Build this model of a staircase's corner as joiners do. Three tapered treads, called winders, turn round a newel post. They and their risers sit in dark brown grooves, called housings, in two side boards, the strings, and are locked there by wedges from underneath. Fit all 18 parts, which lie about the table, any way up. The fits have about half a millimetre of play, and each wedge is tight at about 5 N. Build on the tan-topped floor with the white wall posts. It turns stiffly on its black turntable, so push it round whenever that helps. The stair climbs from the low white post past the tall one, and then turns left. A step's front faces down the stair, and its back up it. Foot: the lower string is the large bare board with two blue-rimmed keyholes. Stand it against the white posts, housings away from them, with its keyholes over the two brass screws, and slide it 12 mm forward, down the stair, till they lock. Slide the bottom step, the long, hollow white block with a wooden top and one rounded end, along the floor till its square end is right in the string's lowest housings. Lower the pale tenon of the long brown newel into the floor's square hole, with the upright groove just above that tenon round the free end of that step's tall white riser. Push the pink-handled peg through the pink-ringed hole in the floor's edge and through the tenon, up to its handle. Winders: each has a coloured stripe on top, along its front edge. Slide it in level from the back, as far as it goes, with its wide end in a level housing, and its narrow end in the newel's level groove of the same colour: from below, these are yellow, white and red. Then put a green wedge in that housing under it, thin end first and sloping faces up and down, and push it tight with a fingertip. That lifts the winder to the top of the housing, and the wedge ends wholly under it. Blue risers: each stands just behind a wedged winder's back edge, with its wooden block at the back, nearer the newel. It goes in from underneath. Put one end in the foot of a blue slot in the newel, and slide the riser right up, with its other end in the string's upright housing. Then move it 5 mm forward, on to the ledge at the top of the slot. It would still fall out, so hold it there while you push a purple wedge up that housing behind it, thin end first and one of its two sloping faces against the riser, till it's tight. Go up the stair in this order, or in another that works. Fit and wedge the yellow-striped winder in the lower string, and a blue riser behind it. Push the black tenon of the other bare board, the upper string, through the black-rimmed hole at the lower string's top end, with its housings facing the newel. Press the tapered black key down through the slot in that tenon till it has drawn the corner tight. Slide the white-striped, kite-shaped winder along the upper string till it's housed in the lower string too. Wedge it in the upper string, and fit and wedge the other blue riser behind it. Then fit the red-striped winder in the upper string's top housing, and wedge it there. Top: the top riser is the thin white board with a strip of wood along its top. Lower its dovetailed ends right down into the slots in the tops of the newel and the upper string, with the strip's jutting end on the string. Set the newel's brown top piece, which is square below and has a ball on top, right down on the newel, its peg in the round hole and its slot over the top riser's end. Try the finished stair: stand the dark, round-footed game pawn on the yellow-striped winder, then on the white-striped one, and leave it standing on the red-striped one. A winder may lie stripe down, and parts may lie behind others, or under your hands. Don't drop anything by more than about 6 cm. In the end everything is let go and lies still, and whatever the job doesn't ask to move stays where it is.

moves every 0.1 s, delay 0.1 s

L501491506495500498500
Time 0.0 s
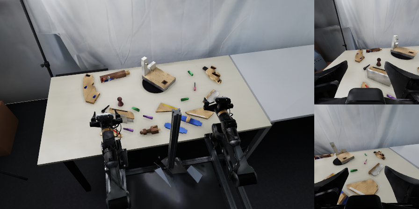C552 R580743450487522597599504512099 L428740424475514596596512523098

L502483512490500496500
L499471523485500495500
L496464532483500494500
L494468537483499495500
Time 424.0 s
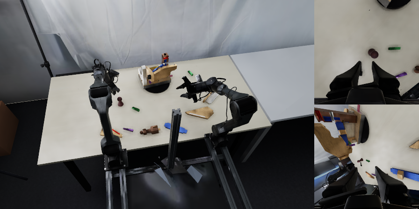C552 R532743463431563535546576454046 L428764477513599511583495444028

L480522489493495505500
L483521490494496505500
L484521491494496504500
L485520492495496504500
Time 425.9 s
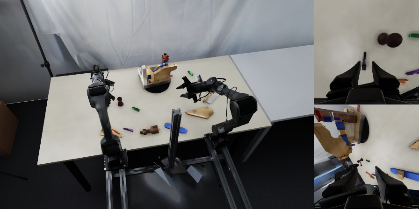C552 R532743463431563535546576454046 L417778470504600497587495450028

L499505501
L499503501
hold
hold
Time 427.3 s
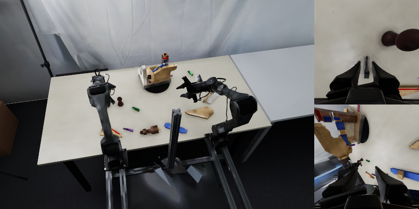C552 R532743463431563535546576454046 L417787471503600499582497443028

L500509499
L501510499
L501508499
L501505499
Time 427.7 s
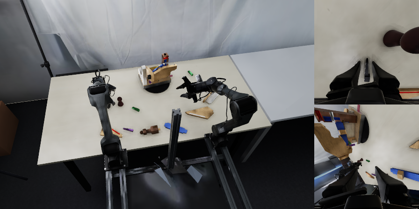C552 R532743463431563535546576454046 L417789471503600499582497443028

L500502499
hold
hold
L501500499500501500472
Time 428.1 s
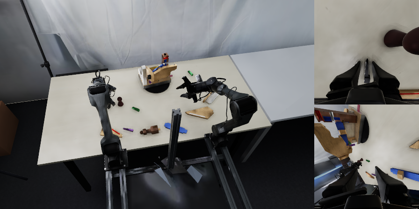C552 R532743463431563535546576454046 L417790471503600499582497443028

L501501499500501500472
L501500499500501500488
L500500499500501500494
L500500499500501500494
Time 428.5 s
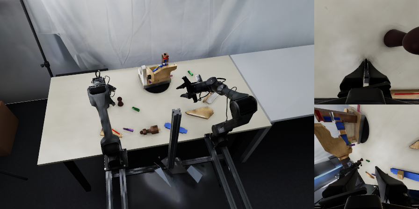C552 R532743463431563535546576454046 L417790471503600499582497442006

L500500499500501500494
L500490500
L500479500
L504473499500506504494
L508469499500511507494
L512473499500517510494
L514478499499519511494
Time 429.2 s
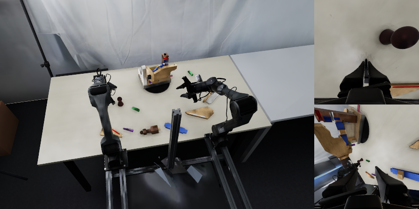C552 R532743463431563535546576454046 L418783471497600499576502435006

L515481497498520512494
L515484494498521512494
L515484493498521512494
L515484493498521512494
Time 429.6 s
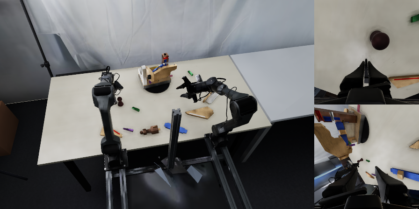C552 R532743463431563535546576454046 L423778471483599501558510419006

L515483495498521512495
L514483495498520513495
L514483494498520513495
L513484494498520513495
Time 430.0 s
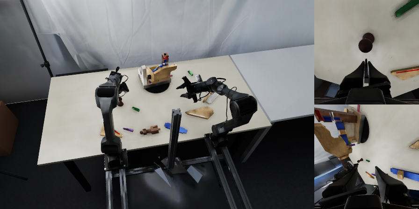C552 R532743463431563535546576454046 L428774470471596505535516408006

L513483494498520513494
L513483494498520513494
L513483494498520513495
L513483494498520513495
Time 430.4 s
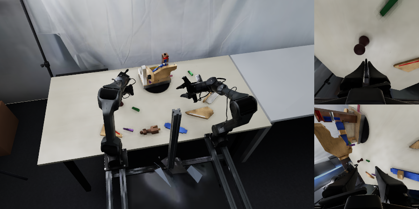C552 R532743463431563535546576454046 L433770469462592511513518402006

L512483494498520513494
L512483495499520514495
L512483495499520514495
L512482495499520514495
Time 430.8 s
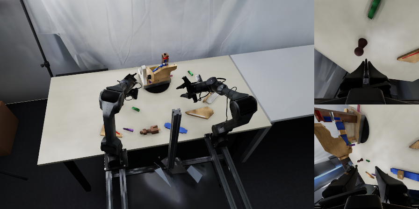C552 R532743463431563535546576454046 L438766468453585522484516403006

R491495502500496498488 L511482495498520514495
R482489505501491495488 L511482495498520514495
R471485507501486492494 L511483495499519513495
R465485506501483489500 L511483495499519513495
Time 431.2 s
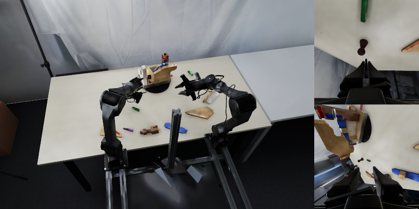C552 R527740465431565531552575459035 L443762467448579533460511409006

R474491503501487491500 L507486496499513510495
R473493504501488490500 L506486497499513510495
R469493505502487489500 L507485496500514511495
R474493505502490491500 L506487496500512510495
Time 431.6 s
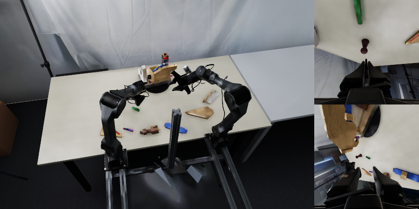C552 R516736467434572521566569469035 L447758467447574541444506417006

R472494505504490490500 L506487496500512510495
R469494507505490488500 L507486496500513510495
R471494507505492489500 L506487497499512509495
R470494506506493488500 L507487498500512510495
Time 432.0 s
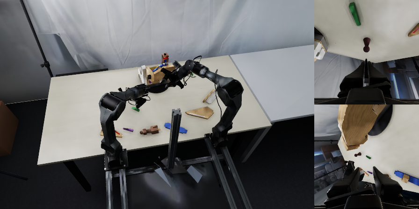C552 R507734469439577518575563480035 L450756466447570548433501426006

R467494507507494488500 L508489499500513510495
R467494508508495489500 L509490499500513510495
R465496508509496489500 L511491501500514510495
R463498509510497490500 L515492503500516511495
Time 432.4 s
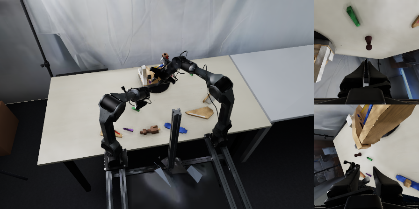C552 R493732472448583520584554492035 L454754466449565556422492438006

R471499507508499492500 L513493504500513509495
R479505506506500495500 L516494505500515510495
R485510506504500497500 L519495506500517511495
R490508504503500498500 L523497507500520512495
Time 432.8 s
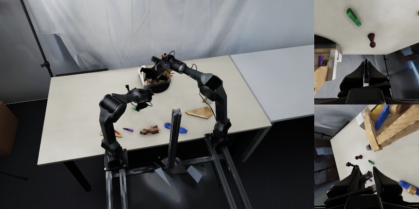C552 R485733474454585524588548497035 L458753467452561563415485449006

R494503503 L524497507500521513495
R496498503 L524498507499521514495
R497495502 L523498507499521513495
R497496502 L516498505500515510495
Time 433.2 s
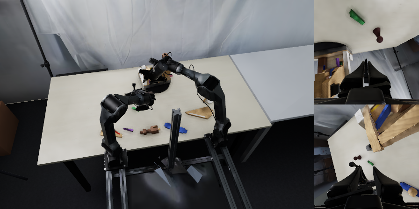C552 R484736475456586525589546497035 L466752470461556573408472473006

R498496502 L514498504500513509495
R498496502 L513498504500511508495
R498496502 L513499504500511508495
R498496502 L512499503500510507495
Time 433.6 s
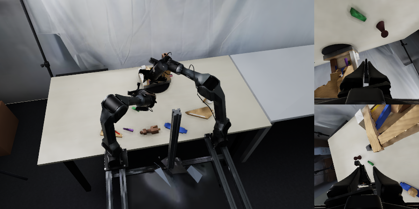C552 R484736475456586525589546497035 L471752471467553578407465485006

R498496502 L511499503500509507495
R498496502 L510499502500509507495
R498497501 L510499502500509507495
R498497500 L509499502500508506495
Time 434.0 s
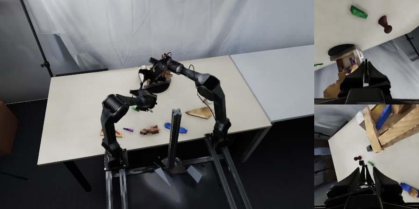C552 R484736475456586526589546498035 L474752472471552580408461493006

R499498500 L506499501500505504495
R500498500 L503499501500503503495
hold
hold
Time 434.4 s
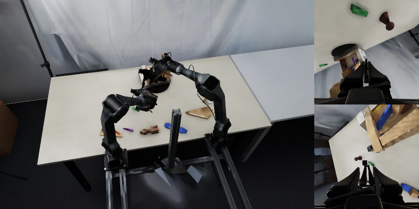C552 R483736475455586526588547498035 L475752472474552582409458497006

hold
hold
hold
hold
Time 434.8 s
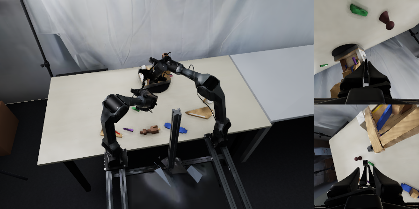C552 R483736475455586526588547498035 L475752472474551582410457498006

hold
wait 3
R497505502
R493511504
R494511504
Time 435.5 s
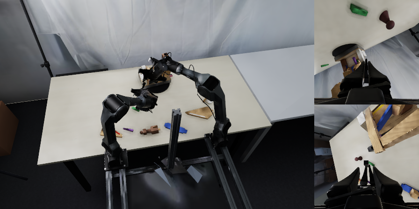C552 R483735476454585527588548498035 L476752472474551582410457499006

R493515504
R493516504
R493516504
R493515503
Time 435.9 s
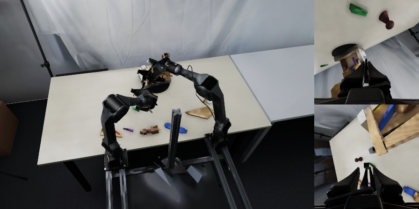C552 R481739477455585527588548498035 L475752472474551582410457498006

R494512503
R494511503
R495512503
R495512503
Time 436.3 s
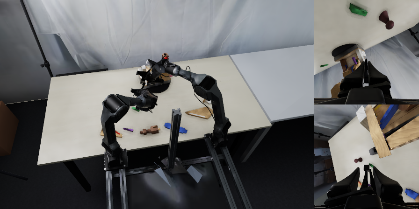C552 R479741478455585527588548498035 L475752472474551582410457498006

R496510502
R497508501
R498506500
R499505500
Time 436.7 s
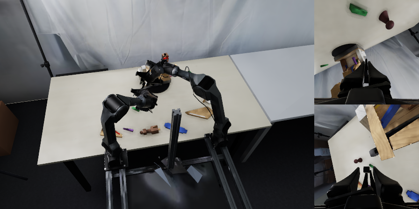C552 R479743478455585527588548498035 L475752472474551582410457498006

R499505500499500500472
R499505500499500500472
R499506500499500499486
R499505500499500500492
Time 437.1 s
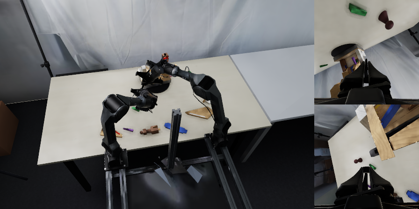C552 R479743478455585527588548498016 L475752472473551582410456498006

R499505500499500500492
R499505500499500500492
R499505500
R499505500
R499505500
R499505500
R499504501
R500504501
R500504501
R499504501
R499504501
R500504501
R500504501
R499504501
R499504501
R500504501
R500504501
R500504501
R499504500
R500504501
R500504501
R500504501
R499504500
R500503501
R500503501
R500504501
R500504501
R500504500 L501500500500500500514
R500503501 L501500500500500500513
R500503501 L500500500500500500509
